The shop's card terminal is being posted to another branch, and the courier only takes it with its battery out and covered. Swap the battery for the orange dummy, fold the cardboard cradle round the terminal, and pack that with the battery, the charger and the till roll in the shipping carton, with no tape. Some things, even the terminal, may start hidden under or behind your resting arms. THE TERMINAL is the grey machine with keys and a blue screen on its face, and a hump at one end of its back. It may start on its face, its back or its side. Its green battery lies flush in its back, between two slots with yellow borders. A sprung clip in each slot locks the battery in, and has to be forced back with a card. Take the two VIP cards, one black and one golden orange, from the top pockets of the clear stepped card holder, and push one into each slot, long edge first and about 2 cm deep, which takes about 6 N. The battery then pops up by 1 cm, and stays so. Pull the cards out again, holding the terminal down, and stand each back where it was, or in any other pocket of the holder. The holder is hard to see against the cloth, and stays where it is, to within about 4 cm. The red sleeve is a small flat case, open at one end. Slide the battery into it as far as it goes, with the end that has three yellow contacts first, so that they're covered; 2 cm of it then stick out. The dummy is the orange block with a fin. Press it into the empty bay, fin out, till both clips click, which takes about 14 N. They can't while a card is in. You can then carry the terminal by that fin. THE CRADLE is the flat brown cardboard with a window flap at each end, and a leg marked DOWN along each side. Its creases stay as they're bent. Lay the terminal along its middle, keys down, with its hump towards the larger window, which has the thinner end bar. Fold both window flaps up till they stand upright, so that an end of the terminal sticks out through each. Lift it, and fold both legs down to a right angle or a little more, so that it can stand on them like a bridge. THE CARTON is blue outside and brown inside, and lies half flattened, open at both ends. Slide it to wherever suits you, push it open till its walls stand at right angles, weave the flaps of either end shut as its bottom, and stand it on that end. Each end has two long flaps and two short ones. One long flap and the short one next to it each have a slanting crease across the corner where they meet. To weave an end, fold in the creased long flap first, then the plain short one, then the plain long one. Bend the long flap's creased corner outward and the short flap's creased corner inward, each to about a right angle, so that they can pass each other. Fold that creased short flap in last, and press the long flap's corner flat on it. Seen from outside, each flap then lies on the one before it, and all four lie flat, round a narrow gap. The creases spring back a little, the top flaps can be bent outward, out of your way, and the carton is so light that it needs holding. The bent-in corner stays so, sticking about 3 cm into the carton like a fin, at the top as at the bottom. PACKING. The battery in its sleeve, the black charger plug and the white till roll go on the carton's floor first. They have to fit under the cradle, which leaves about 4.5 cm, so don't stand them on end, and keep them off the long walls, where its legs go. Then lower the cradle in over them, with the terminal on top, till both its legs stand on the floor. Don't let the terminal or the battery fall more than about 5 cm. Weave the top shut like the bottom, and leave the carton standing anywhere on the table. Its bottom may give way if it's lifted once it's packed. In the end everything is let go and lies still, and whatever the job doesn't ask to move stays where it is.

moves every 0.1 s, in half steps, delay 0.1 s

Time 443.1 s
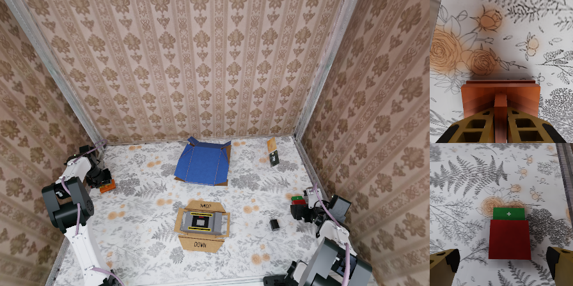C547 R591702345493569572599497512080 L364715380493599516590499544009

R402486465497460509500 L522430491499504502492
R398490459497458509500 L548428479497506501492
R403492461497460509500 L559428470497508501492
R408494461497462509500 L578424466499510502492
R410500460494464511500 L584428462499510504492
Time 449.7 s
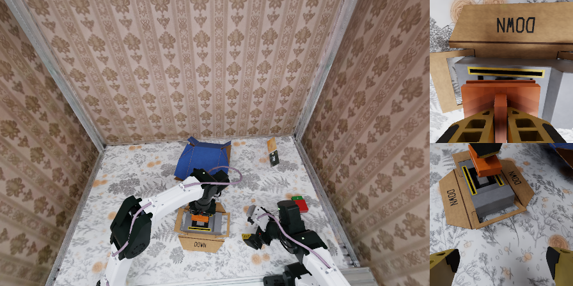C547 R528693321431561538548499588080 L483700336487599504599514490009

L494500492
L494500494
L494500494
L494500494
L492500493
L492500493
L494500494
L494500494
L494500494
L494500494
L492500493
L494500494
L494500494
L493500495
L495500496
L495500496
L495500496
L495500496
L495500496
L495500496
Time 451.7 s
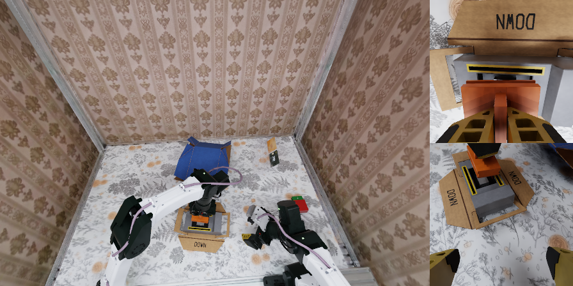C547 R528693321431561538548499588080 L483700335486599503599514490009

hold
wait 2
L499504497502500501492
L498510493504498499492
L499516491506498500492
L503512497512498496492
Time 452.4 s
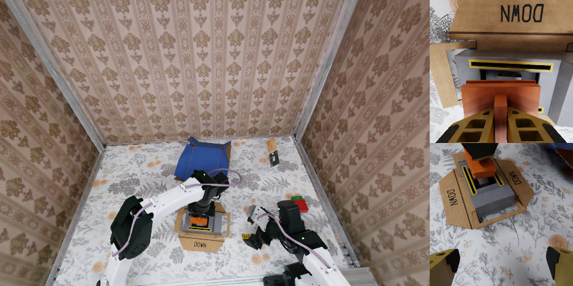C547 R528693321431561538548499588080 L481703332483599499598517490009

L513498511516500491492
L517490519519500488492
L518488521520500486492
L520492522519500488492
L519494524519500490492
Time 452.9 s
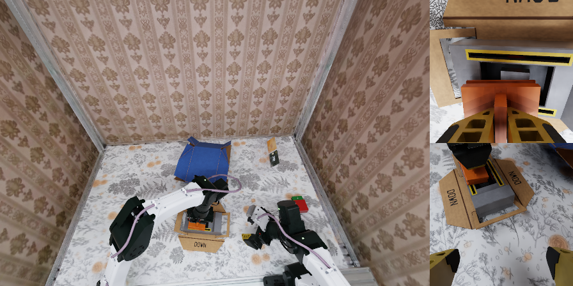C547 R528693321431561538548499588080 L479706329481598499598518490009

L519498524517500489492
L519502524517500489492
L519502524517500489492
L519500524516500491492
L519500524516500491492
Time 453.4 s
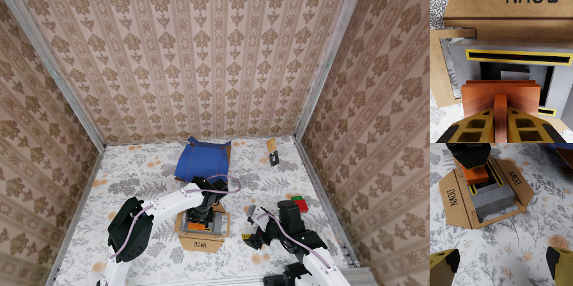C547 R528693321431561538548499588080 L479706329482598500598518490009

L519500524516500491492
L519500524516500491492
L519500524516500491492
L519500524516500491492
L519500524516500491492
L518500521513500492492
L516500521511500493492
L516500521509500493492
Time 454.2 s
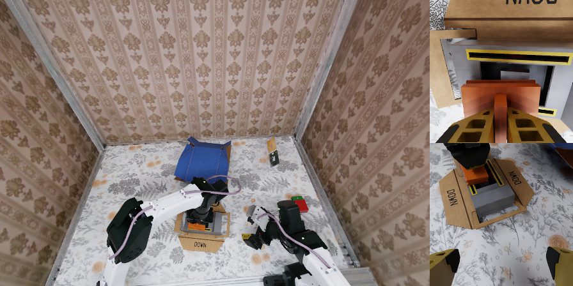C547 R528693321431561538548499588080 L479706329482598501598518490009

L516500521509500493492
L516500521509500493492
L516500521509500493492
L515500518509500493492
L512500515506500494492
L509500512506500496492
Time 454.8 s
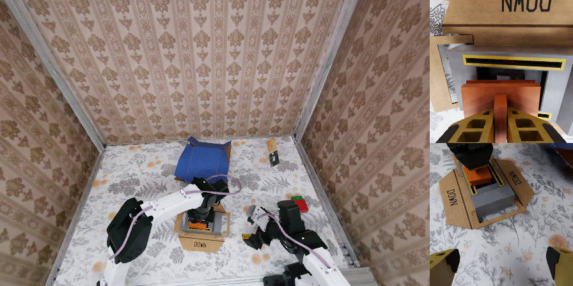C547 R528693321431561538548499588080 L480706330484599503598517491009

L509500512506500496492
L509498512506500496492
L509500512506500496492
L509498512506500496492
L509500512506500496492
L509500512506500496492
L509500512506500496492
L509498512506500496492
L507500511506500496492
L507500511506500496492
L509500512506500496492
L509498512
L509498512
L507500511
L507500511
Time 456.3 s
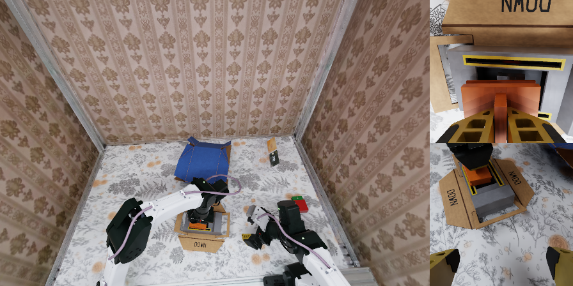C547 R528693321431561538548499588080 L480706331484599504598516491009

L507498511
L507498509
L507498511
L507498511
L507498509
L507498511
L505498510
L504498508
hold
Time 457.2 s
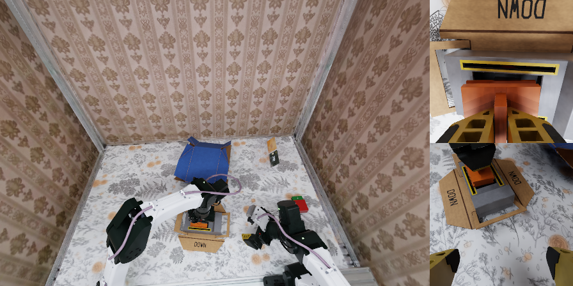C547 R528693321431561538548499588080 L481706332485599506598515491009

hold
hold
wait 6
L498498499
L498498499
L500498500
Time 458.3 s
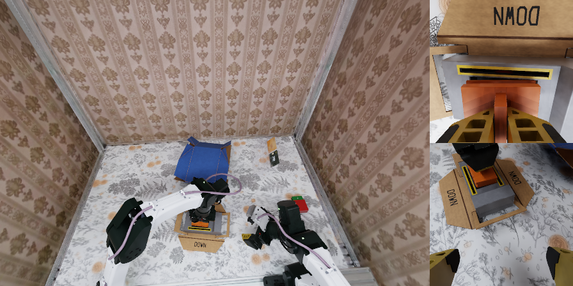C547 R528693321431561538548499588080 L482706333487599508599514491009

L502498501
L503496503
L505496504
L507496505
L505496504
L503496503
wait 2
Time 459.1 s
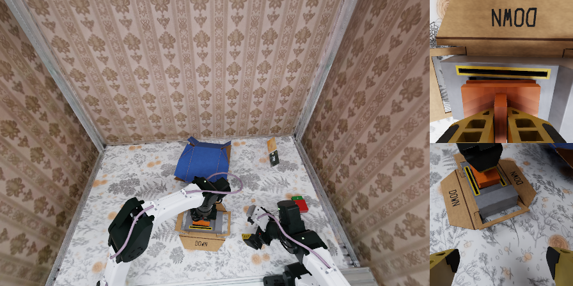C547 R528693321431561538548499588080 L484706334488599508599513491009

L499498497494500504492
L497498497494500504492
L497498497
L496498494
L496498494
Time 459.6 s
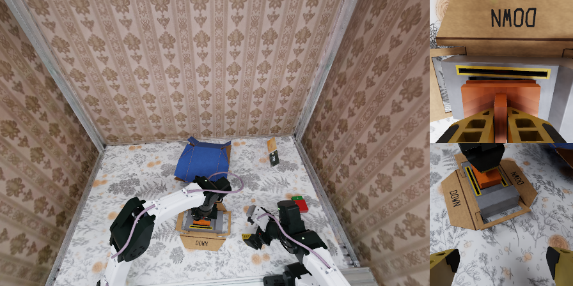C547 R528693321431561538548499588080 L484706334487599508599513491009

L496498492
L496498492
L496498492
L496498494
L496498494
L496498494
L496498494
L496498494
L496500492
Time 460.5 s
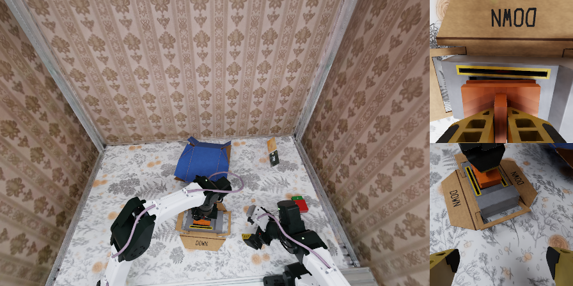C547 R528693321431561538548499588080 L484706334487599508599514491009

L496500492
L496500494
L496504494501500498492
L494506494504500495492
L494508492507500492492
L496506494510500489492
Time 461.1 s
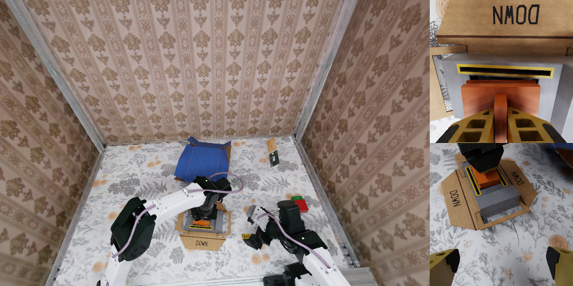C547 R528693321431561538548499588080 L484707334486599507599515491009

L497500497512500485492
L497502497514500486492
L498506495514502486492
L498508495514502486492
L497510497514502486492
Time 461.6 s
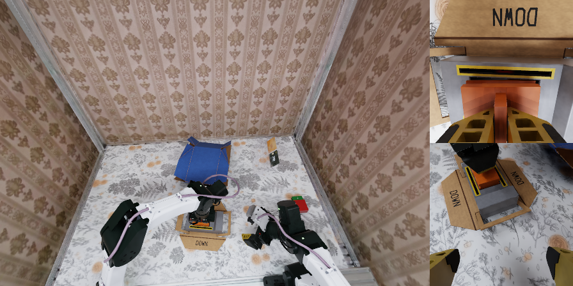C547 R528693321431561538548499588080 L483707334492599513599509492009

L497512497514502486492
L497514497511502487492
L497516497510502489492
L497514497506500494492
L497506497504500495492
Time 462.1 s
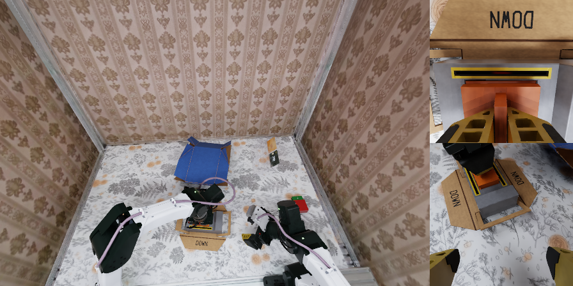C547 R528693321431561538548499588080 L483709333499598520600502492009

L499498497504500495492
L499498497504502495492
L499498497504502495492
L497498497504500495492
L497498497504500495492
L497498497504500495492
L497498497504500495492
L497498497
L497498497
L499496497
L499496497
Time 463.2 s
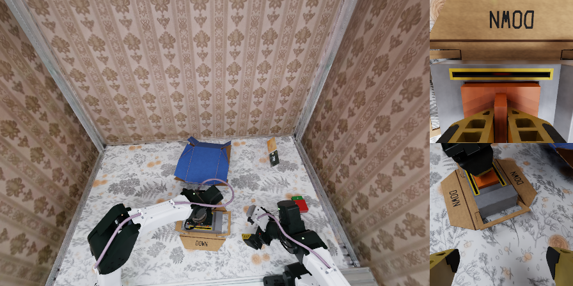C547 R528693321431561538548499588080 L483710333501598522600501492009

hold
hold
hold
hold
hold
hold
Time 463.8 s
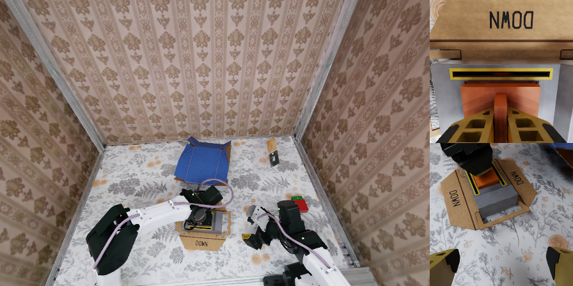C547 R528693321431561538548499588080 L482710333502597522600500492009

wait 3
L500500500495500502514
L500500500489500502505
L499500502482500502500
L507498505478500501500
L508504507477500500500
L505512504471502503500
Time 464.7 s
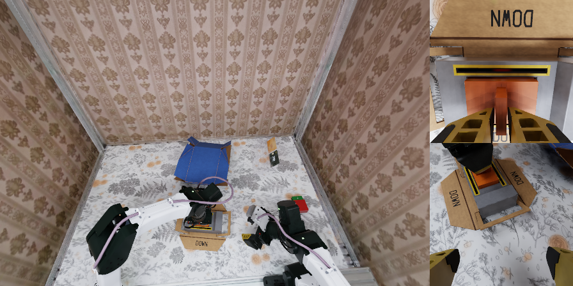C547 R528693321431561538548499588080 L483707333502598518600500493013

L503516497471504503500
L503516497471504503500
L504518495476504502500
L505520498478504501500
L503526497482504502500
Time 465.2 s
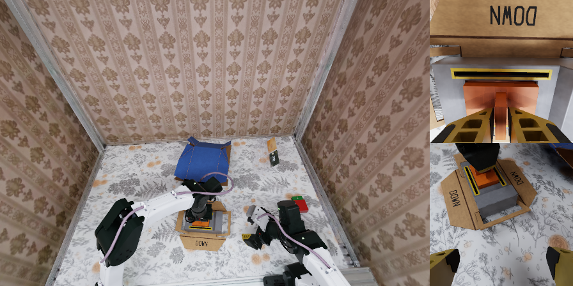C547 R528693321431561538548499588080 L482708334501600507600500494013

L504528499487504502500
L504526499489502500500
L504524499489502500500
L504526499491502501500
L503528499490502503500
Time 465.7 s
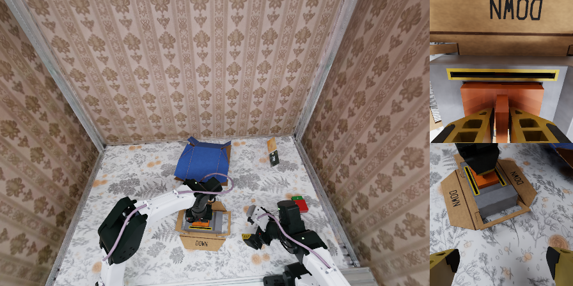C547 R528693321431561538548499588080 L482710333500600504600500493013

L502528501490502503500
L501530498489502502500
L501532498488502504500
L499534497488502504500
L499536497488502504500
L498536495487502506500
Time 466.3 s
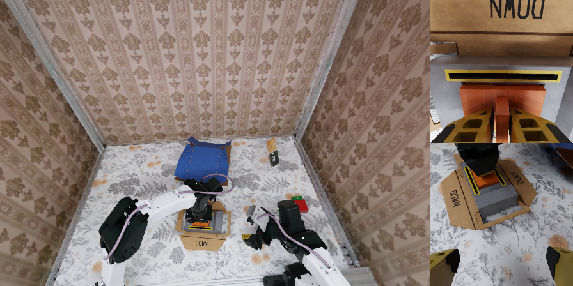C547 R528693321431561538548499588080 L482711333499600503600501493013

L498538495487502506500
L496542494487502508500
L496540494487502506500
L496540494485502505500
L496540494485502505500
L496540494487502506500
L496540494487502506500
L496540494487502506500
L496540494487502506500
L496540494487502506500
L496540494487502506500
L496536494487502506500
L496534494489502507500
L496532494489502507500
L496530494490502505500
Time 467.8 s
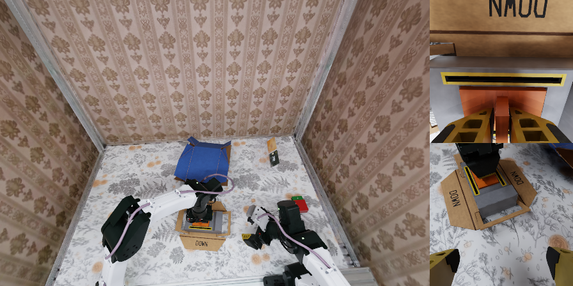C547 R528693321431561538548499588080 L482712333499600501600502493013

L496528494490502505500
L496526494490502505500
L496524494490502505500
L496524494490502505500
L496524494492502504500
L496524494490502505500
L496524494490502505500
L496524494490502503500
L496524494490502505500
L496524494492502506500
L496524494492502506500
L498520495492502504500
L497514497493502502500
L499510497496502501500
L501504498496502499500
L500500500499502497500
L502496501
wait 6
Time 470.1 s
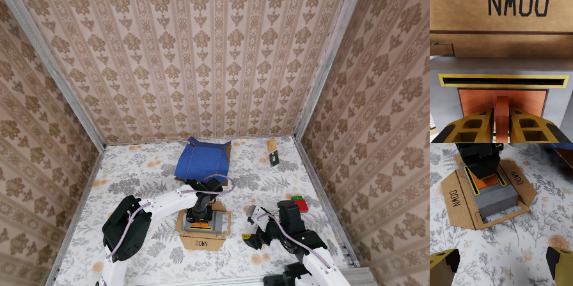C547 R528693321431561538548499588080 L482713333499600501600502493013

hold
hold
hold
hold
R495512507501492503480 L500488500501500498540
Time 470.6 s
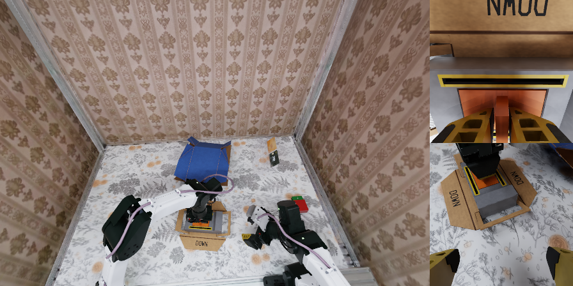C547 R528693321431561538548499588080 L482713333499600500600501492013

R491524514502484505480 L500478500501500498540
R481540523504472512489 L502458501501500498527
R477548530509464516500 L503438499501500498508
R468544535515456522500 L499412504507508492500
R464536542523452525500 L490398503511516487500
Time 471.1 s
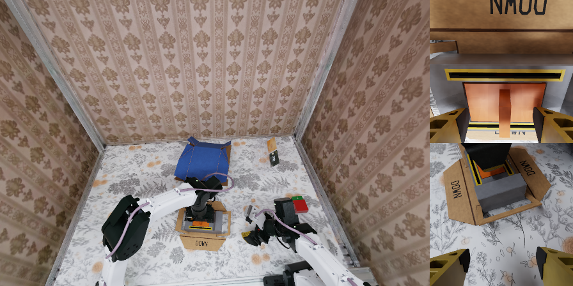C547 R527703323426562525538508592061 L482709333499600499600501492059

R466524541527454526500 L478404503517526481500
R469508546532458528500 L473418505521532478500
R473488546534468525500 L470446502521538478500
R480486538527476520500 L478466507523542476500
R488482523520484516500 L486476514525544473500
